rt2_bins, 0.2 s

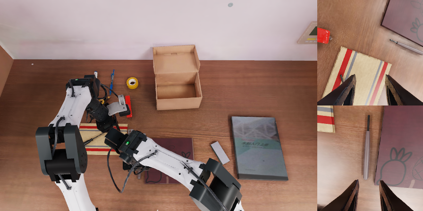R 221 108 76, 2 2 -100, 10 -99 -2, 29. L 362 207 90, -17 -41 -90, -88 -35 32, 40. Camera 28 17 921, 46 3 -89, 2 -100 -2

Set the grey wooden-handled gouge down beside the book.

0 125 131 123 127 130 127 177 128 128 128 128 128 128 146
